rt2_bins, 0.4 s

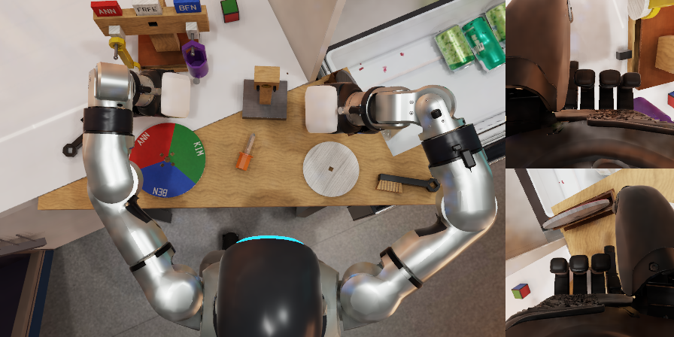R 306 -154 103, -21 -32 -92, 15 92 -35, 52, tips -66 66 189, -70 136 195, -56 85 122, -74 95 116, -93 101 109. L 349 234 54, -1 38 -93, -6 92 38, 51, tips -25 -60 199, -26 -132 205, -29 -83 134, -49 -87 131, -70 -93 128. Camera 81 27 878, 18 0 -98, -1 -100 0

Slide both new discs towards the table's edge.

0 123 134 114 114 147 110 105 128 128 128 128 128 128 128 128 128 128 128 128 128 128 128 128 128 128 128 128 128 98 128 128 128 128 128 128 128 128 128 128 128 128 128 128 128
